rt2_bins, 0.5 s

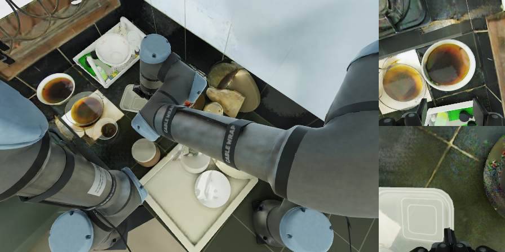R 454 153 106, 7 23 -97, -18 -95 -24, 2. L 523 581 290, 8 -4 -100, 86 51 5, 59. Camera 81 1 761, 37 -1 -93, -1 -100 0

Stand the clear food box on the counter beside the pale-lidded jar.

0 101 109 113 123 132 147 255 128 128 128 128 128 128 84
